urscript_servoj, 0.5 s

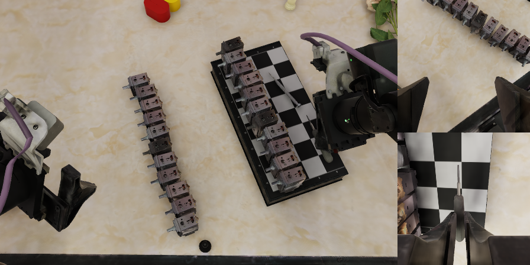R joints 15 81 50 -33 -8 -1, 277 -204 83, 36 27 -89, 34 -93 -14, 12. L joints -20 32 43 -47 14 11, 181 208 204, 65 -49 -58, -61 -80 0, 90. Camera -2 -2 752, 40 3 -92, 1 -100 -3
servoj([0.2631, 1.4131, 0.8766, -0.5843, -0.1477, -0.0164]) # right
rq_move(221) # right
servoj([-0.3484, 0.5634, 0.7454, -0.8127, 0.2420, 0.1868]) # left
rq_move(1) # left

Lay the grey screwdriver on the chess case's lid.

servoj([0.2636, 1.4600, 0.8096, -0.4800, -0.1455, -0.0146]) # right
rq_move(255) # right
rq_move(0) # left
